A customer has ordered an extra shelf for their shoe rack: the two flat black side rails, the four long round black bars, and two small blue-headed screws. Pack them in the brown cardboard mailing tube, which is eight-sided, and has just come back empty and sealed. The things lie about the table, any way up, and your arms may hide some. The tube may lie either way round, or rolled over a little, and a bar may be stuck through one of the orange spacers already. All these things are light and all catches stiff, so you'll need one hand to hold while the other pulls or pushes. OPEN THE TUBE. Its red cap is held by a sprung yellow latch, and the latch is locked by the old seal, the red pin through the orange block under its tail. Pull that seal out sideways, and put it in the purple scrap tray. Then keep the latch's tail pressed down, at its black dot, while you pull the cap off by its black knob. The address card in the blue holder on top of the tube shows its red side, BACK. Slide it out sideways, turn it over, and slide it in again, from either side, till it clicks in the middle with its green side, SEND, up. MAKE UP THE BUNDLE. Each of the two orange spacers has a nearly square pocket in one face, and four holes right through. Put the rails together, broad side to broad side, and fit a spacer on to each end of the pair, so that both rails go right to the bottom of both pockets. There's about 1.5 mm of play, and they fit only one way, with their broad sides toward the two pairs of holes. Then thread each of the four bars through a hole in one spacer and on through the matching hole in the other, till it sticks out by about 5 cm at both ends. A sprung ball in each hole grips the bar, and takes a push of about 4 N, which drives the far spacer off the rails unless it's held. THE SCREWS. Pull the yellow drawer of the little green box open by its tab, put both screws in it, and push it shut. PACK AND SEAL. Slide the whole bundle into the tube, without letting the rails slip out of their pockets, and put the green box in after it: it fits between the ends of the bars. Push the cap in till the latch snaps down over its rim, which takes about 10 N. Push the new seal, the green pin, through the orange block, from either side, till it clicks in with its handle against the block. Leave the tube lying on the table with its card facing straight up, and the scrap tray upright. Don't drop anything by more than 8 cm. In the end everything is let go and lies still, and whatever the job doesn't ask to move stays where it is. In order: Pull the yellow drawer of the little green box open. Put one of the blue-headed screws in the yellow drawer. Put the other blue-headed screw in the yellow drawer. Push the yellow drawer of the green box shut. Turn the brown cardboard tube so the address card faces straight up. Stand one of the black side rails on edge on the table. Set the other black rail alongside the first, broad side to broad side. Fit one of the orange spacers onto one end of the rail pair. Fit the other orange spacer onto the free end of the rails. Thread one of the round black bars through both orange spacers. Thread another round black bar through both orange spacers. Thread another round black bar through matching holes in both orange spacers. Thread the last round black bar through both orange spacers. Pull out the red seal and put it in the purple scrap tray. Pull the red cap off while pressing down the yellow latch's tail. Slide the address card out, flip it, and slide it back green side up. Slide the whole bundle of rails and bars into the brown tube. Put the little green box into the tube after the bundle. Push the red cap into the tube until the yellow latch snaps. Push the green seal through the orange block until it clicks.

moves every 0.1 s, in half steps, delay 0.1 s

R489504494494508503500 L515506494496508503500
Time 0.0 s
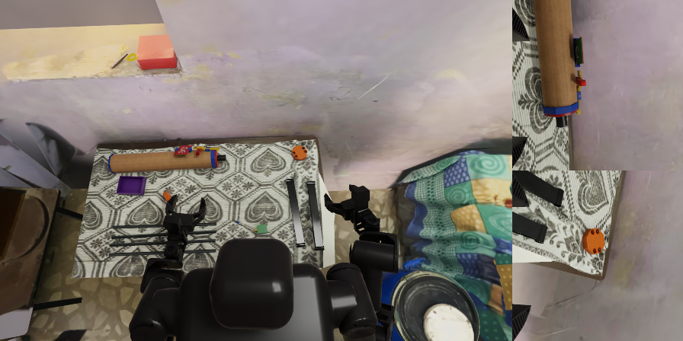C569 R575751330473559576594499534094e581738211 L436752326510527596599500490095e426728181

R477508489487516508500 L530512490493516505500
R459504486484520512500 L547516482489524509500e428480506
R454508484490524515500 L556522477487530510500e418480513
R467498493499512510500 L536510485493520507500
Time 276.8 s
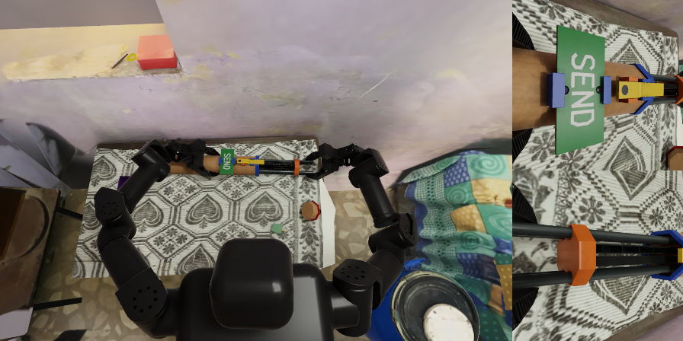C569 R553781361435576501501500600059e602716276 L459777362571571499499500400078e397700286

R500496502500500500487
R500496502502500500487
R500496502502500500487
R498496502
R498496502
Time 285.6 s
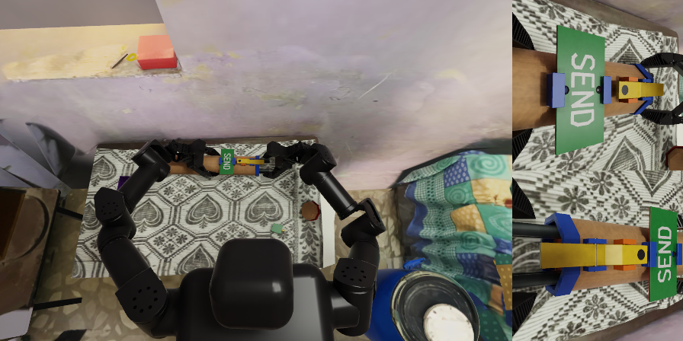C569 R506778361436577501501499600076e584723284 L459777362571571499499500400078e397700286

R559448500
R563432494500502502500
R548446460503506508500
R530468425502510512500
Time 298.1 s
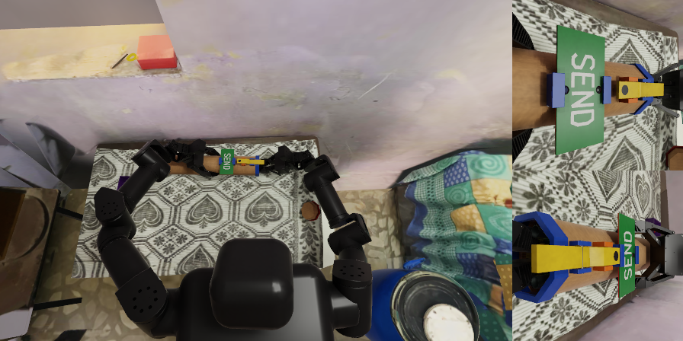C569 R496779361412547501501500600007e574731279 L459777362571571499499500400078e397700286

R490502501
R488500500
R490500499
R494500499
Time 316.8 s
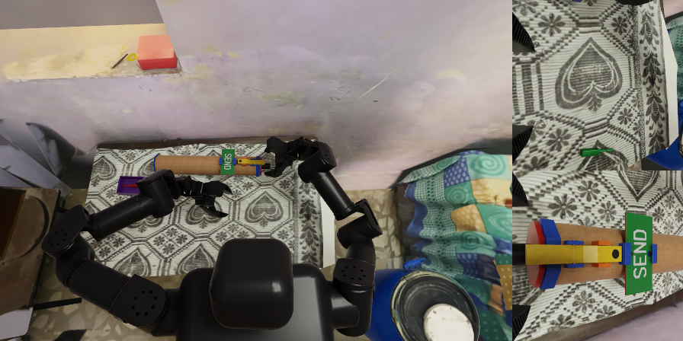C569 R505769362436577501501500600095e581725284 L475761312559580491484500401069e376688265

L556506401501510506472e511526508
L561510403501510504482
L554526410501508506492
L549538418501508506500
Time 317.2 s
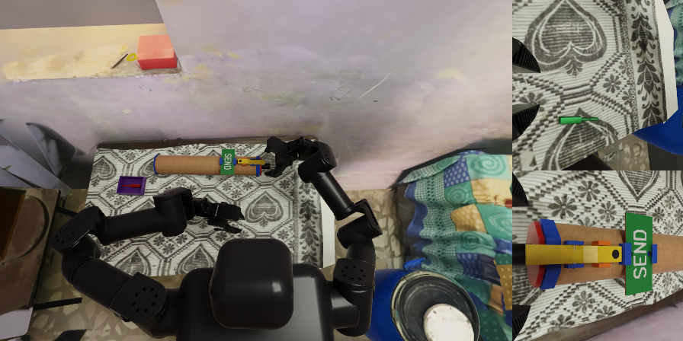C569 R505769361436577501501500600095e581725284 L487764292554584489478501402033e379693268

L538544430497508504500
L530544443498506502500
L519534466
L514524472500504502500
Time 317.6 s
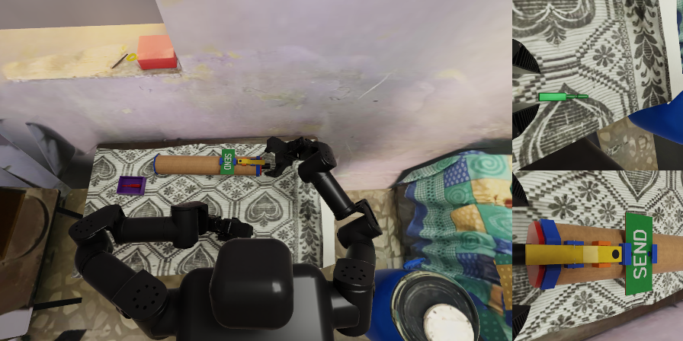C569 R505769361436577501501500600095e581725284 L493772281551585486474500403033e383699272

L508512489
L505504495
hold
hold
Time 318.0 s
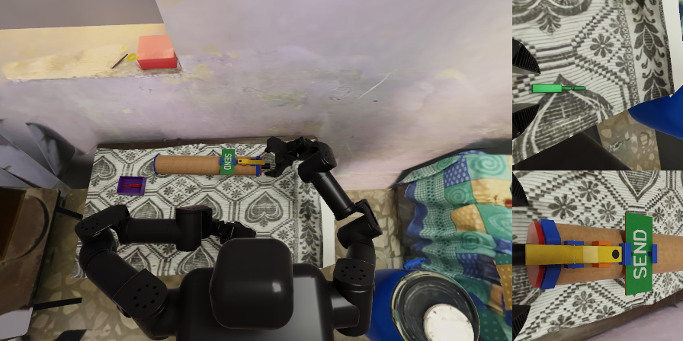C569 R505769361436577501501500600095e581725284 L494774279550585486473500404033e385701273

R488514500 L510514497
R476526499 L517530494500498500500
R468536498 L519538491
R468538498 L521542491498496500500
R476532497 L517532492
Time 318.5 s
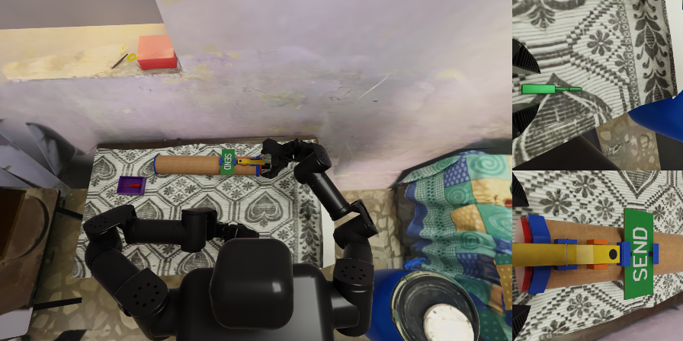C569 R499775361436577501501500600095e577727284 L498780278551585487475500403033e388705274

R482524498 L511526493
R492512499500500500473 L506512499500500500467
R496504499502500500473 L502504498500500500467
R500502502502500498477 L500502502500500500476
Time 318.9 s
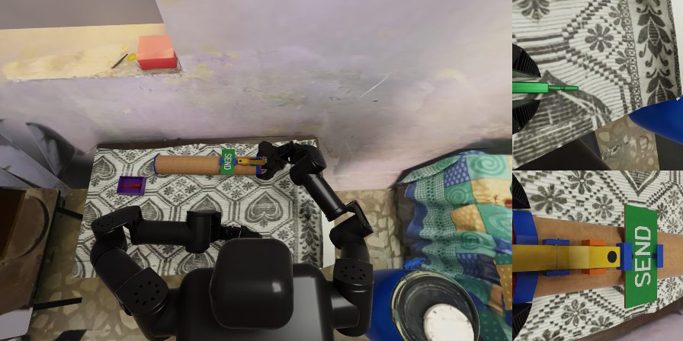C569 R497778361436577501501500600088e575728284 L500783277551585486475500403018e390707275

R500502500500500498485 L498502502500498500489
R502502500500500500485 L498502502500498500489
R502502500500500500485 L498502502500500502488
L498502502
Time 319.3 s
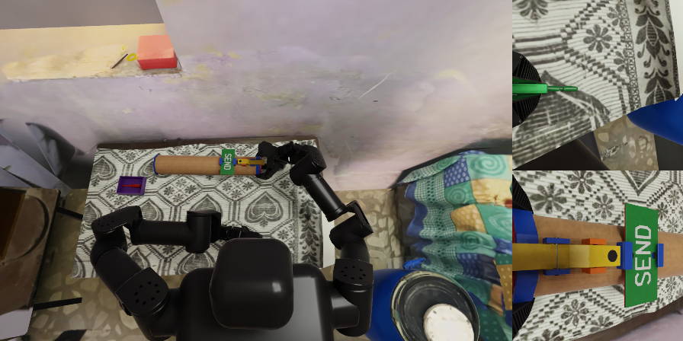C569 R497778361436577501501500600084e575728284 L500783277552585487475500403013e390707275

L498504502
L496504501
L496502501
L496502501
L496502501
L496504501
L496504501
L498502502
hold
L498502502
L496502501
L496502501
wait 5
L498480502500498500490
L497458504
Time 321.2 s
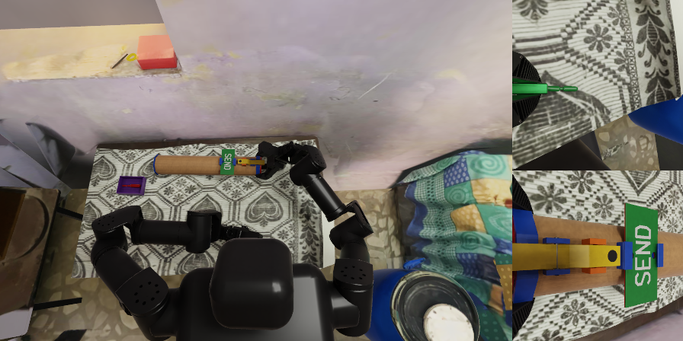C569 R497778361436576501501500600084e575728284 L498783277550585486476498403013e390707274

L503456521503486496490
L503466535504472497490
L499478538502466498490
L501478540501464496490
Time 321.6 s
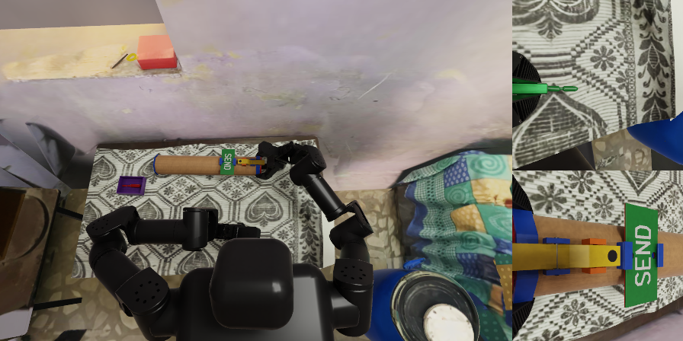C569 R497778361436576501501500600084e575728284 L497777282551586494489500401013e389708273

L498482544501462496490
L496484546500462498490
L498482546500462498490
L502480547503462496490
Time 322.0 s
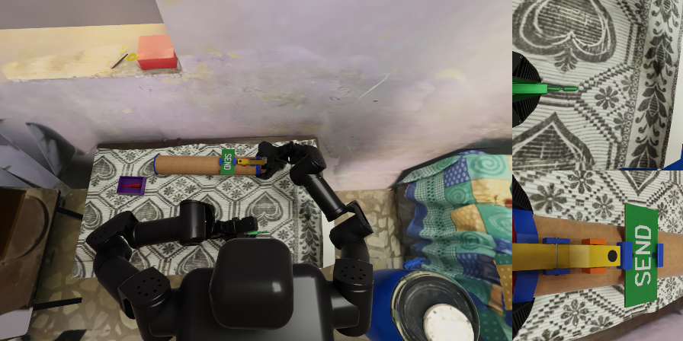C569 R497778361436576501501500600084e575728284 L495774290551586508517500401013e390714268

L500482546503462496490
L498484544501460496490
L496484546501460496490e508508499
L496484546498462498490e503498506
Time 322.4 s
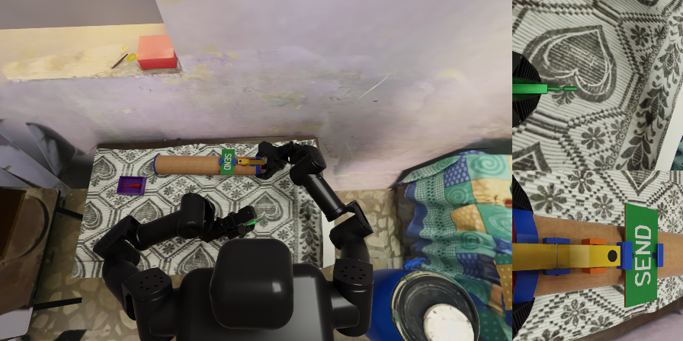C569 R497778361436576501501500600084e575728284 L494771300547585525547500412013e393720265

L491486549500462500490
L496484548502462498490
L496484544500460498490
L496484542500460498490
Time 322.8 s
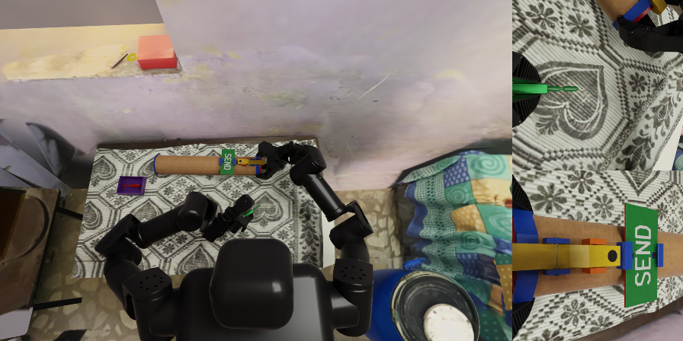C569 R497778361436576501501500600084e575728284 L491769309538585536567501426013e394721266

L496484544501462496490
L496486544501462496490
L494486544500462498490
L497486540498462498490
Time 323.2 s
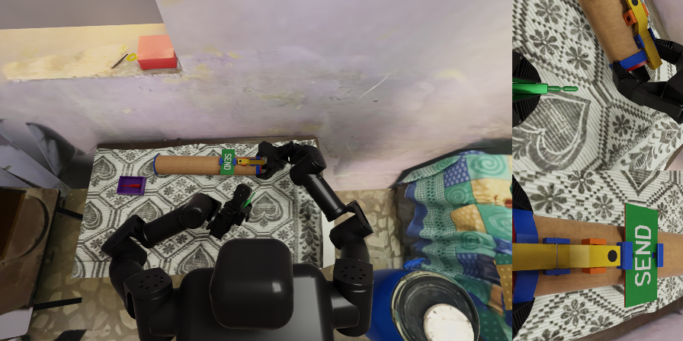C569 R497778361436576501501500600084e575728284 L489766319525585546587501451013e398724266

L496484542500462498490
L496484542500462498490e519500521
L494484542500460498490e510484534
L492484543502462498490
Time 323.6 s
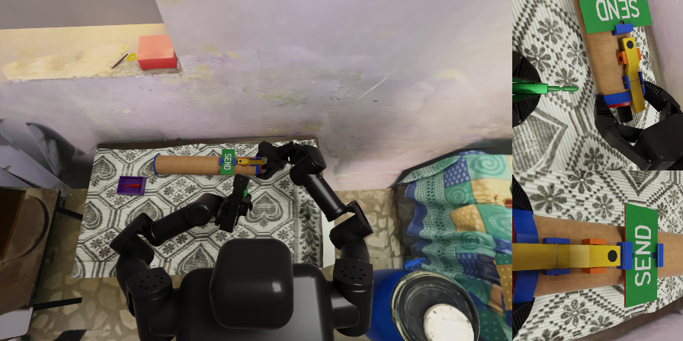C569 R497778361436576501501500600084e575728284 L487764327513585551597500474013e402725269

L497488536500470498490
L493490533502476502490e493426564
L495492534502484502490e502448547
L495496534502490502490
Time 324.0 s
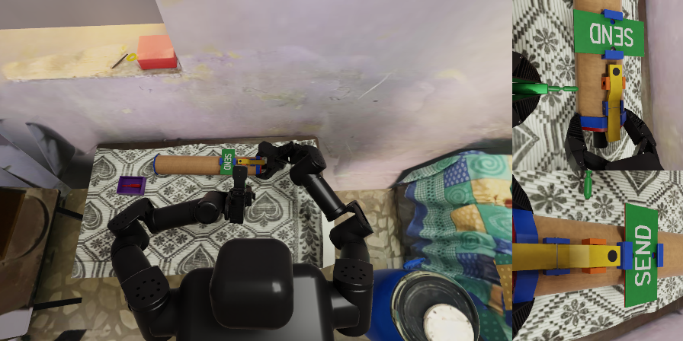C569 R497778361436576501501500600084e575728284 L485762335502585552600500496013e402714280

L502500531502494498490
L504502527
L504500517e504482515
L505496507e502484512
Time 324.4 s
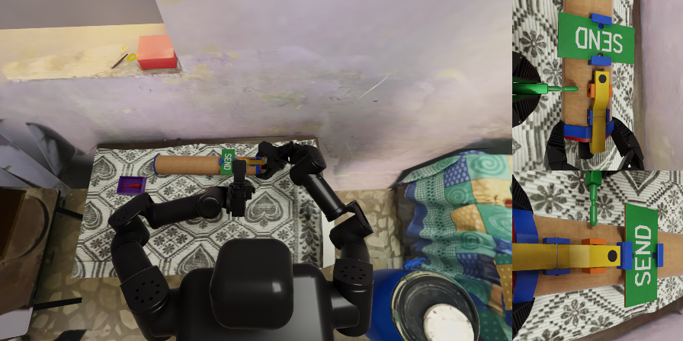C569 R497778361436576501501500600084e575728284 L485763339501585553600500498013e402712283

L504496501
L504496499
L504496499
L504496501
L504496501
L504496501
L504496499
L504496499
L504496501
L504496501
L502498500
L502498498
L502498498
L502498498
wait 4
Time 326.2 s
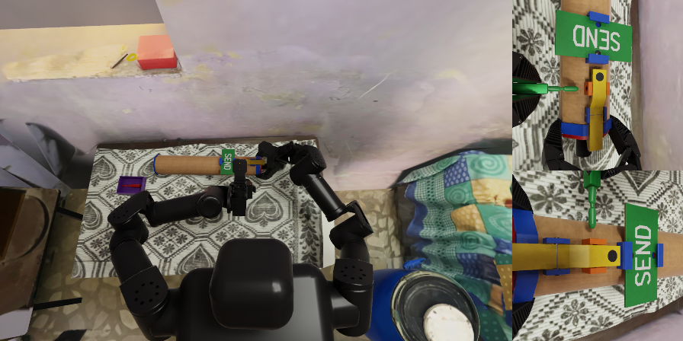C569 R497778361436576501501500600084e575728284 L485763340501585553600500498013e403710284

L501498506499500504490
L498500512
L500498512
L501500506e502480514
Le502480514
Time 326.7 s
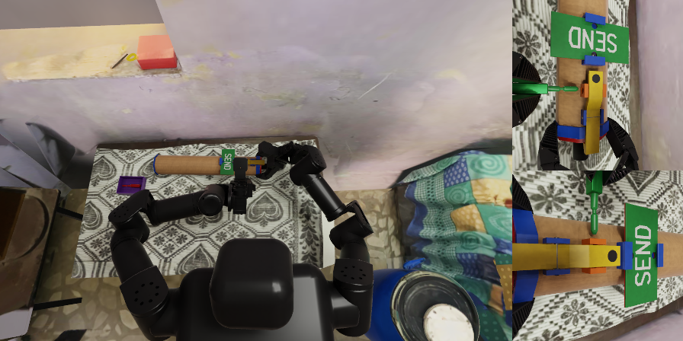C569 R497778361436576501501500600084e575728284 L485763341500585553600501499013e403709285

hold
hold
hold
hold
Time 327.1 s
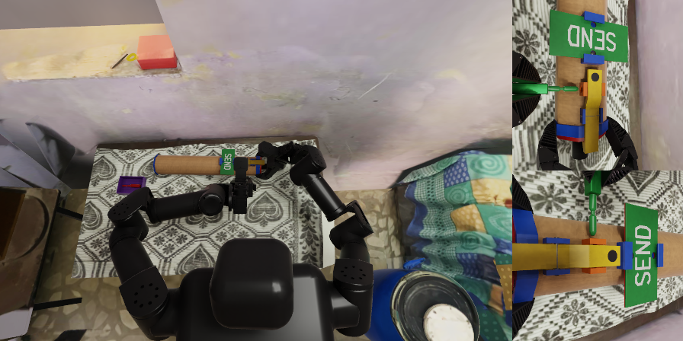C569 R497778361436576501501500600084e575728284 L485763341500585553600501498013e403707286

L499498506
L500498512
L498500514
L500500514e504474517
L502498516e505468521
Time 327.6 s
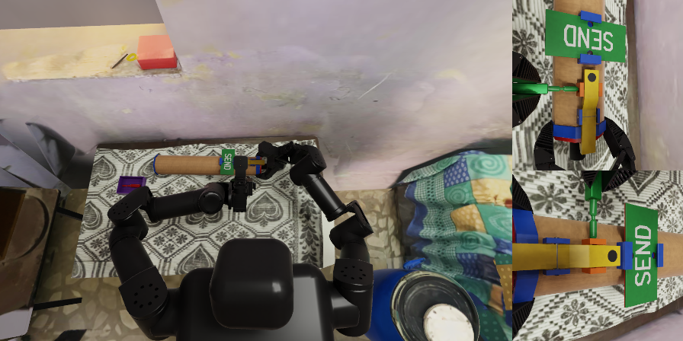C569 R497778361436576501501500600084e575728284 L485763343500585552600501498013e403706287

L496490518504498503490
L498492514
L500496516500500502490
L502498518e506474515
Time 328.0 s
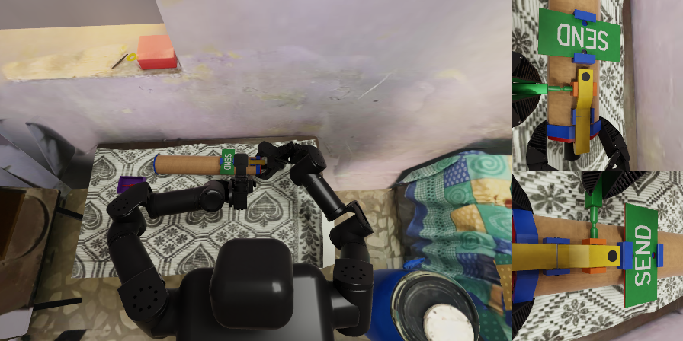C569 R497778361436576501501500600084e575728284 L485762345499585553600502498013e404702290

L501498520e504472517
L500498518
L500498516
L502496516
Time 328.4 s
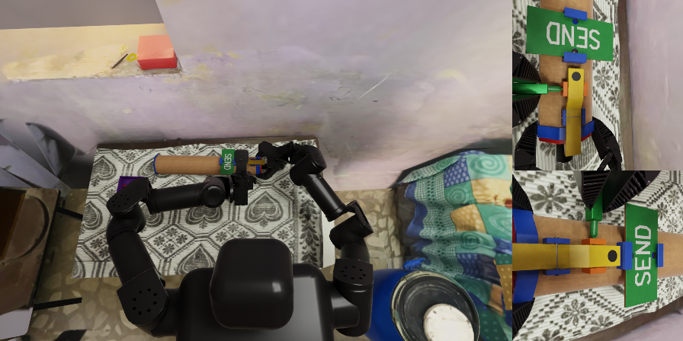C569 R497778361436576501501500600084e575728284 L485762349499585553600502498013e405698292

L502498516e505478511
L502498514e504474513
L500496516
L502496518
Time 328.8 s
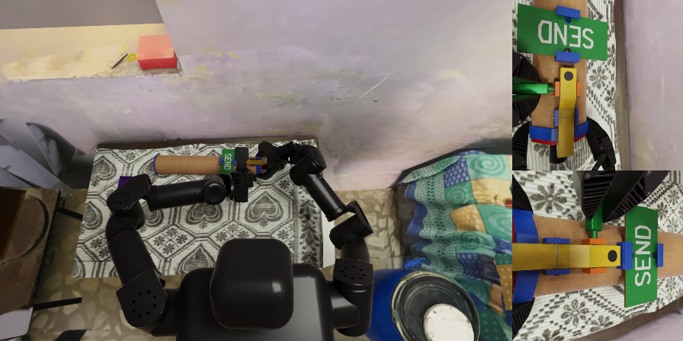C569 R497778361436576501501500600084e575728284 L485762351499585552600502498013e405695293

L502496516
L502496516500502500490
L502496516e505478509
L499490520e505476509
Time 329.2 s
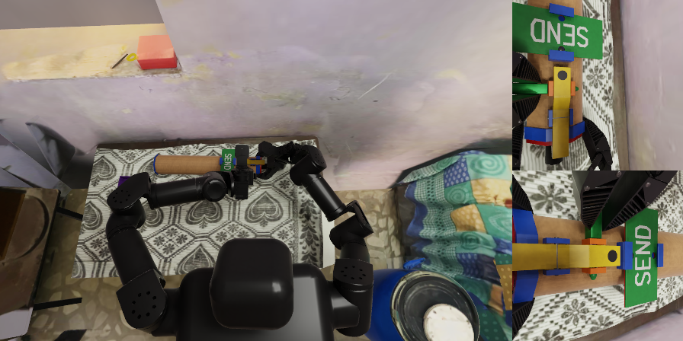C569 R497778362436577502501499600084e575728284 L486763353500586551600502497013e406694294

R496500497 L493480521506496501490
R496500497 L491476525506494501490
R497500496 L492478527506494499490
R497500496 L495480525506496501490
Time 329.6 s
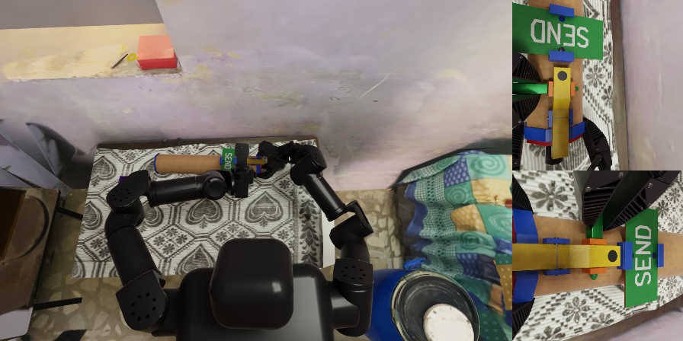C569 R497778362436577502502499600084e575727284 L486762353500586551600502497013e406691295

R497500496 L495480525506496501490e501484506
R497500494 L493480523508496499490e501484504
R497500494 L493480523508496499490
R497502494 L493480523508496501490
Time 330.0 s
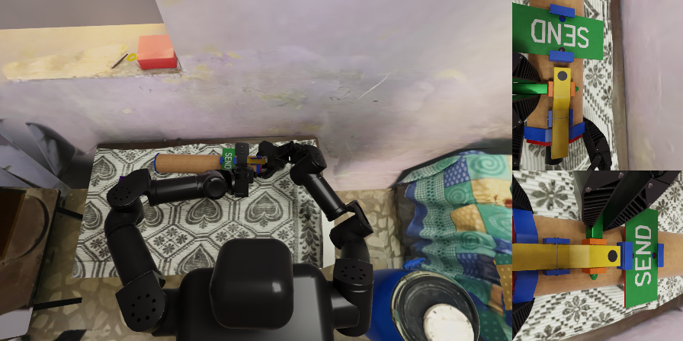C569 R497778362436577502502499600084e575727284 L486762353500586551600502498013e407690296

R497502494 L493480523506496501490
R497502494 L493480523506496501490
R497502494 L493480523506496499490
R497502494 L493480523508496499490
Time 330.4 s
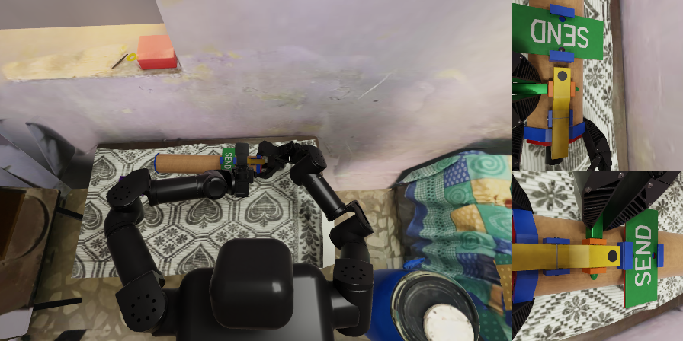C569 R497778362436577502502499600084e575727284 L486762353500586551600502498013e407690296

R497502494 L493480523508496501490
R497502494 L495484522506496501490
R497502494 L497486520506496501490
R497502494 L497486520506496499522
R497502494 L497486520506496499522
R497500494 L496488516504498501519
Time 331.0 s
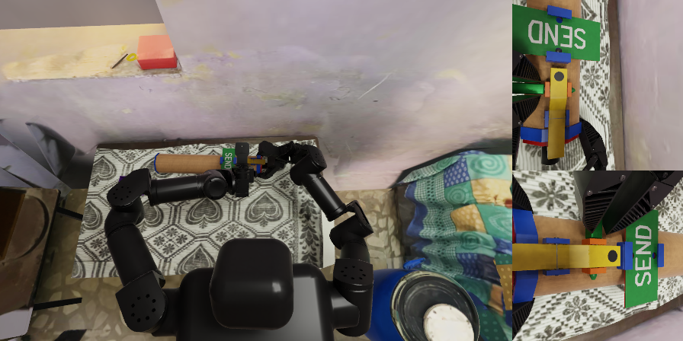C569 R497778362436577502502499600084e575727284 L485760356499585553600501499026e407690296

R497500494 L497498504502500500508
R495500493
R495500493
R497500494
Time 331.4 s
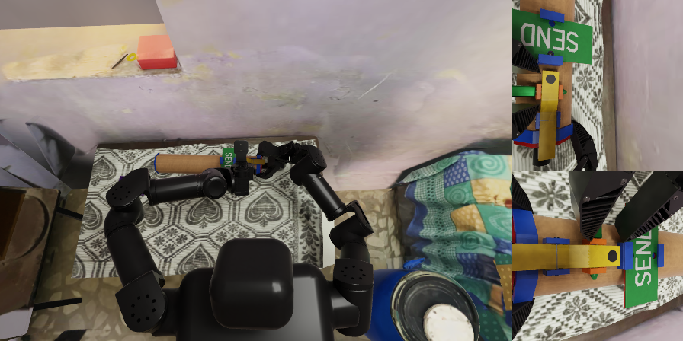C569 R497778362436577502502499600084e575727284 L485760356499584554600502500033e407689296

R497500494
R495500493498498500514 L502482488
R497500494498498500512 L501462474
R497500496500498500510 L493438461e478462495
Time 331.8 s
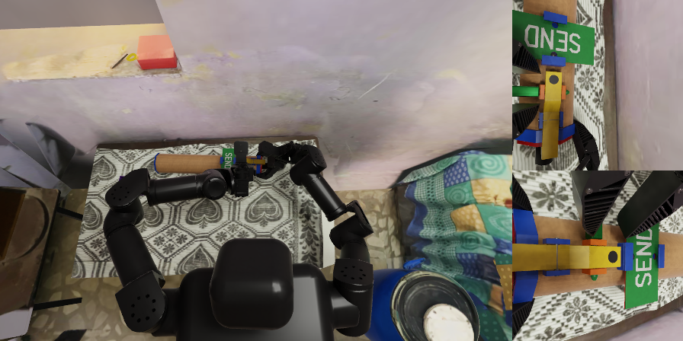C569 R497778361436577501501500600089e575727284 L485757353498584553600502500033e404688295

R496496501500500502505 L484426453e469452492
R512476500 L452440453
R528456500 L426460454
R552430503 L415470458
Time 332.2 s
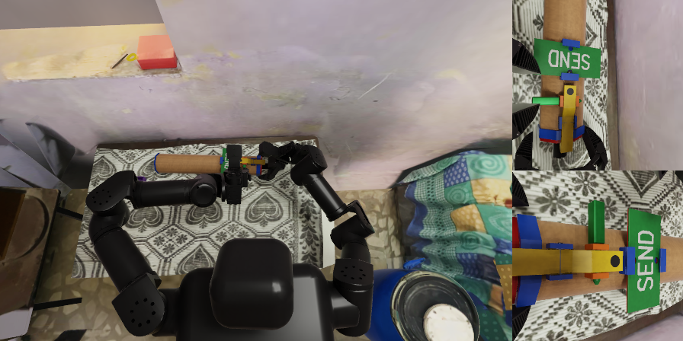C569 R499777361437577500501500600095e577727283 L478747345499584554600501500033e397682291

R564416501 L425472460
R573422496 L440476468
R574434488 L451480473e458472454
R565454485 L466484481e472474468
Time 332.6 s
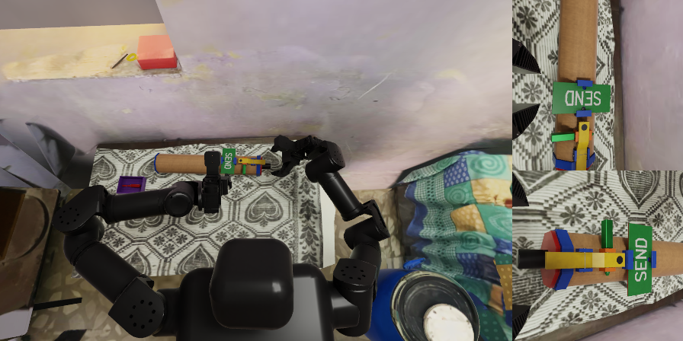C569 R515762359436577500501500600095e588723281 L462741337499584554600501500033e383678279

R554464485 L474490486
R536474487 L489496492
R525480493
R509486495
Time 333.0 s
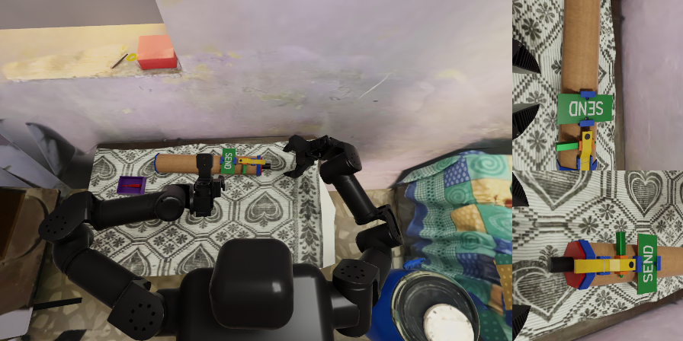C569 R524757357437577501501500600095e595721278 L459740335499584554600502500033e380675275

R502490498 Le501488504
R496494499 Le501488504
R496494499
R496494499
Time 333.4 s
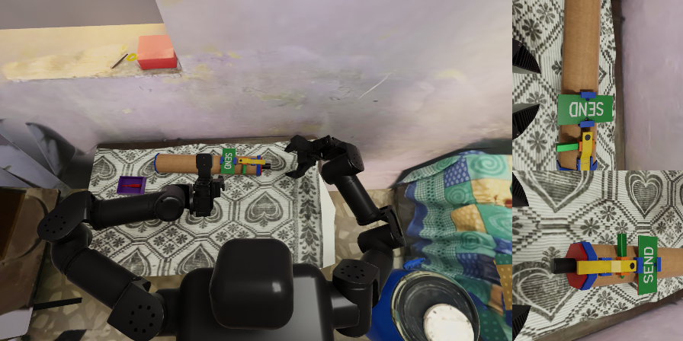C569 R525757356437577501501500600095e596721277 L459740335498584554600502500033e380674275

R498494500
R498494500
R496494499
R496494501
